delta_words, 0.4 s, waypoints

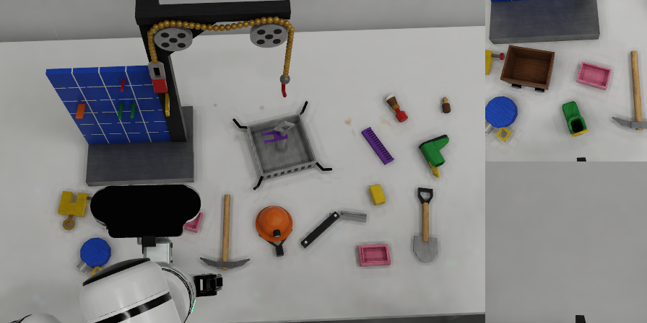R 368 603 231, -5 5 100, 100 -5 5, 62. L -76 685 130, -1 97 25, 100 0 3, 62. Camera 794, 0 92 40, 100 0 0

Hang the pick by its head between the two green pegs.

R left 43 down 23 near 10 tipnear 18 ccw 19 tipright 9 L right 0 tipaway 0
